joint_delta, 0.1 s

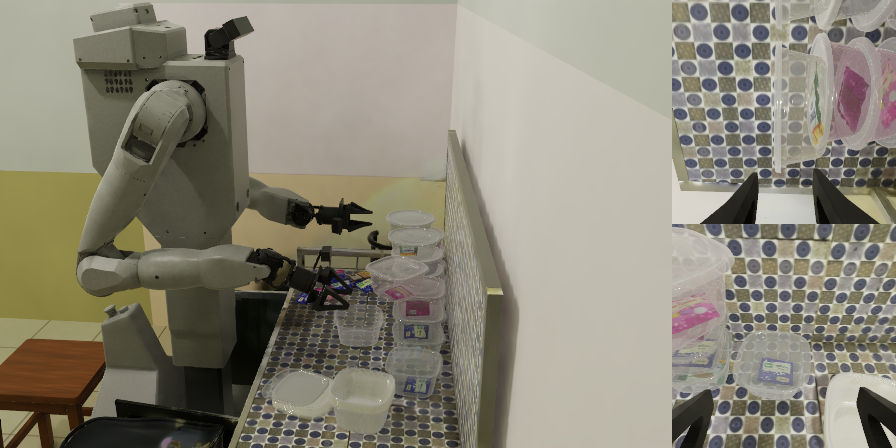R joints 30 -4 -4 125 -4 -27 1, 454 -252 254, 93 0 -37, 1 -100 2, 89. L joints -23 37 -18 -120 -61 29 -7, 477 232 293, 100 -3 -2, -2 -2 -100, 34. Camera 599 -1747 996, -11 93 -34, 99 11 0

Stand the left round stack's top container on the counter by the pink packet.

R500499499502499497501500 L528501491510490503512500
